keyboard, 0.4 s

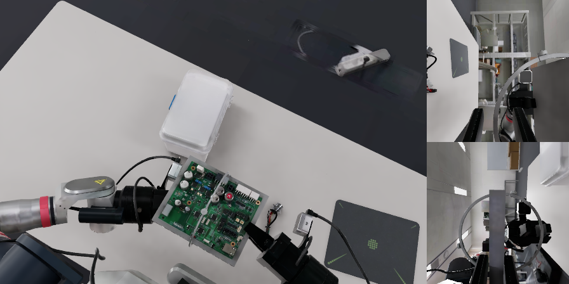R 74 773 91, -75 -1 66, -1 100 1, 15. L -20 862 154, 100 2 -4, 2 -100 -1, 32. Camera 1102, 0 94 35, 100 0 0

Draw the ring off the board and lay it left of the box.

R> x15 L> d5 s2 q1 x1
